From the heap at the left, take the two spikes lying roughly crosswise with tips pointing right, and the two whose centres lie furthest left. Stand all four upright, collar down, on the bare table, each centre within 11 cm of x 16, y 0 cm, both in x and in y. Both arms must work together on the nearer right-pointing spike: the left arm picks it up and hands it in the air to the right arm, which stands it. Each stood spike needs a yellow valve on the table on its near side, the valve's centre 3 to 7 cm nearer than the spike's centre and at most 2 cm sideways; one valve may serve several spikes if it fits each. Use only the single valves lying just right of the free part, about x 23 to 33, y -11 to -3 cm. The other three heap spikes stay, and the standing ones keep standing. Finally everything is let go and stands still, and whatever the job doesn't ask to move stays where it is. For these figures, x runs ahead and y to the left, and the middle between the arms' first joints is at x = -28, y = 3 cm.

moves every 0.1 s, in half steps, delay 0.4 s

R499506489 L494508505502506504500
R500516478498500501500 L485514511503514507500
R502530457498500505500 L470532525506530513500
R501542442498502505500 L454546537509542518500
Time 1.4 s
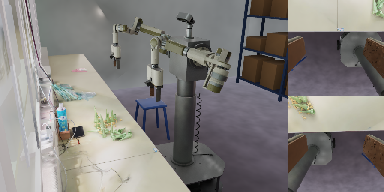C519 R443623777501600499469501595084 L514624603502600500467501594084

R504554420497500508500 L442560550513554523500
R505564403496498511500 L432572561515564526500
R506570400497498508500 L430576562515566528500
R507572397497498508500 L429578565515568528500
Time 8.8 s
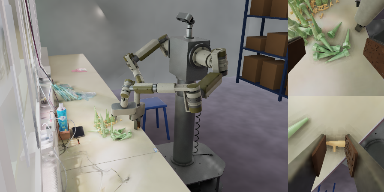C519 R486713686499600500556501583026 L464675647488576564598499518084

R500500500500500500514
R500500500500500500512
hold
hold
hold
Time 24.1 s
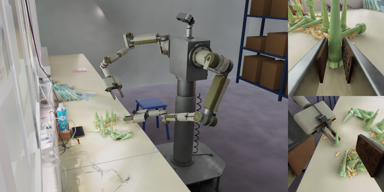C519 R451671730545564438419501442062 L461707713405527518518501598018

hold
hold
L509494496
L516488492
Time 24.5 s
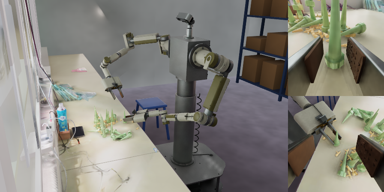C519 R451671730545564438419501442062 L461707713405527518518501598032

L530476488497500499500
L542464487495500498500
L522476472471502494500
L496492455449504491500
L489494452443506487500
L489494450440506484500
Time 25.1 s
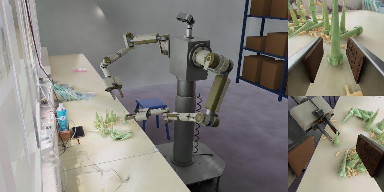C519 R451671730545564438419501442062 L465702712405527517519503598032

L489494448438512481500
L488494446437518479500
L487492440437522474500
L487492435437526470500
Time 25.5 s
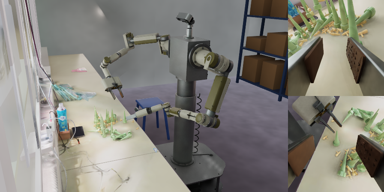C519 R451671730545564438419501442062 L467701702409541507524539589032

L485490436438534467500
L484492433439540465500
L482490429444546462500
L482490429451552461500
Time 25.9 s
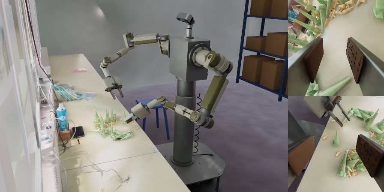C519 R451671730545564438419501442062 L464701689419558495547570555032

L482488429459556464500
L482490429463556464500
L483490431469558468500
L483490437477558471500
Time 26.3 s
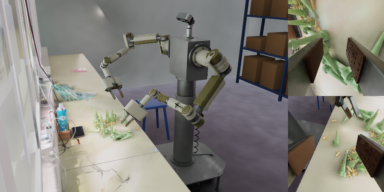C519 R451671730545564438419501442062 L462700675436576490577564500033

L486492438484556476500
L487492444490556478500
L490492445493554481500
L489492450497554484500
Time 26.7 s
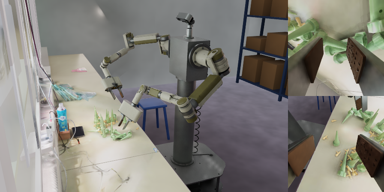C519 R451671730545564438419501442062 L459699661455589494577536448033

L493510466497540488500
L493526486498526492500
L496528497500514496500
L496526502
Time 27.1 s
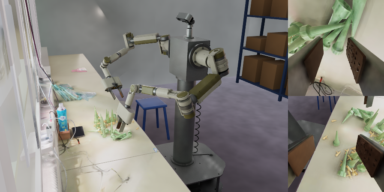C519 R451671730545564438419501442062 L457698650470595505550520416033

L499516503
hold
hold
hold
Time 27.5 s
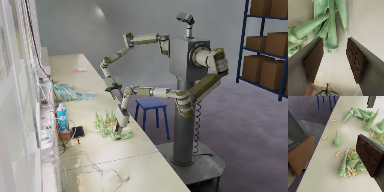C519 R451671730545564438419501442062 L455701646475596508536517408033

L499506503500500500495
L496510506500500500495
L497512508
L497514508
L498516505
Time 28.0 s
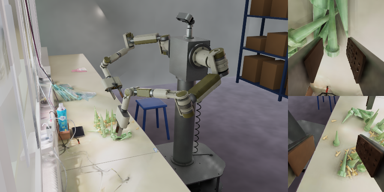C519 R451671730545564438419501442062 L456703646475597509536517408031

L499514503
L501514502
L501514502
L499512503
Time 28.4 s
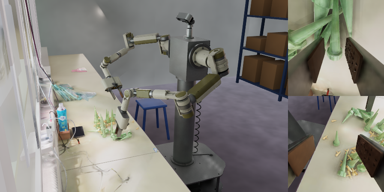C519 R451671730545564438419501442062 L455706648475597509536517408029

L499510503
L501506502
hold
L500500500500500500481
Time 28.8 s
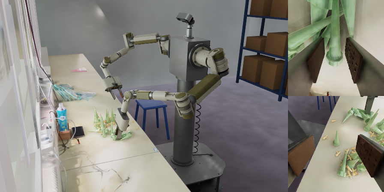C519 R451671730545564438419501442062 L455709648475597509536517408029

L500500500500500500481
L500500500500500500493
L500500500500500500494
L500500500500500500494
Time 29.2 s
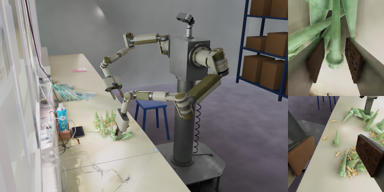C519 R451671730545564438419501442062 L455710648475597509536517408023

hold
hold
hold
hold
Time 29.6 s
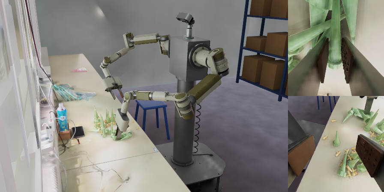C519 R451671730545564438419501442062 L455710648475597509536517408017

L500488496
L501476493500498500490
L505456496504496498490
L504442500507496497490
L509440542533480486490
L516442585559466474490
L518444593565460469490
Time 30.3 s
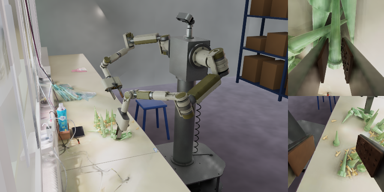C519 R451671730545564438419501442062 L455707648476597509536518409017

L520448599569456467490
L523470600565452465490
L525488599562450462490
L526506601558450459490
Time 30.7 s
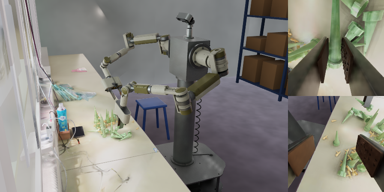C519 R451671730545564438419501442062 L459694661486592536556538426017

L527520598555448456490
L527530600554448455490
L528538602551448454490
L522546578539458461504
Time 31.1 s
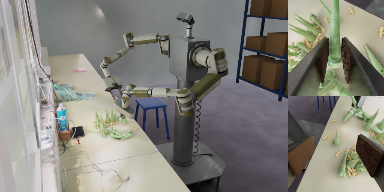C519 R451671730545564438419501442062 L462687683486568572587543476017

L518548558528470471500
L509540529515484484490
L509532509
L501516502500500500504
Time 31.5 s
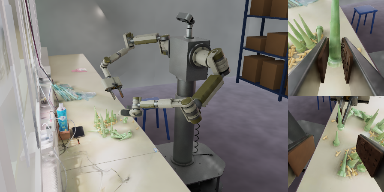C519 R451671730545564438419501442062 L467694704472543586596511525017

L500504500
L500500500500500500490
hold
L500500500500500500504
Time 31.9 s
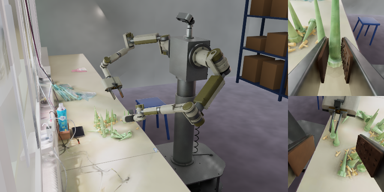C519 R451671730545564438419501442062 L469702709467538587593499536016

L500504496498500501500
L500508491496500502490
L499508494496500502490
L497508499496500502504
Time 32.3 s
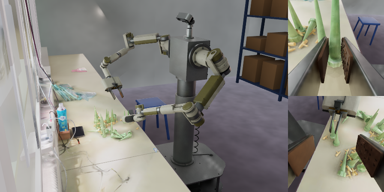C519 R451671730545564438419501442062 L469702709467538587593499536016

L499508503
L499506503498500501490
L498502501
L498502501500500500504
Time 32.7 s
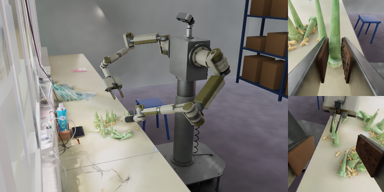C519 R451671730545564438419501442062 L468703708467539586593501536016

hold
L501500502500500500490
hold
L500500500500500500504
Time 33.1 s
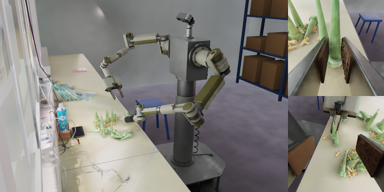C519 R451671730545564438419501442062 L468704709467540585593502536016

L500500500500500500516
L500500500500500500515
hold
hold
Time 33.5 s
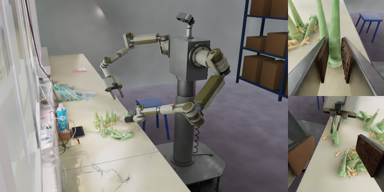C519 R451671730545564438419501442062 L468704709466540585593502536016

hold
hold
L502492490
L504482480
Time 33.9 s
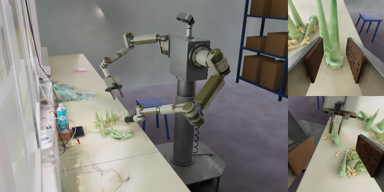C519 R451671730545564438419501442062 L468704709466540585593502536032

L510470464498502501500
L515462453496506500500
L511480439477530493500
L505500431458554487500
L494500427443552487500
L494498426430546489500
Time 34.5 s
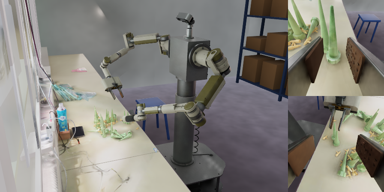C519 R451671730545564438419501442062 L470700704468541585594501535032

L498496430421530493500
L496496436417516502500
L500498438418504510505
L502500444419492516505
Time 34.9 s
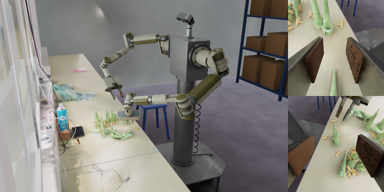C519 R451671730545564438419501442062 L473700688503571570600496499032

L503514459438492514500
L500526478460494510500
L499528489480498505500
L499528503
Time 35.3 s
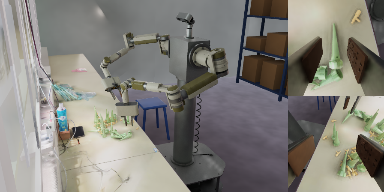C519 R451671730545564438419501442062 L473700671506599513600494496036

L501516502
L503504501
hold
hold
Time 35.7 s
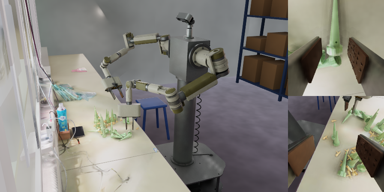C519 R451671730545564438419501442062 L473705666500599486600500500036

L498506501
L498512501503500501500
L499516503
L500518500
L500518500
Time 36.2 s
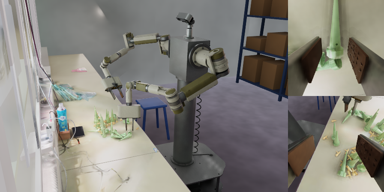C519 R451671730545564438419501442062 L473706666500599486600500500036

L500518500
L502516499
L502514499
L500508500
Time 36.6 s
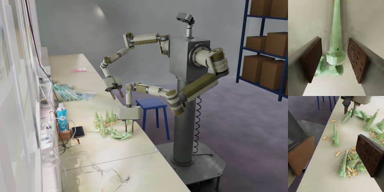C519 R451671730545564438419501442062 L473710667500599487600500500036

hold
L501500502500500500475
L500500500500500500475
L500500500500500500492
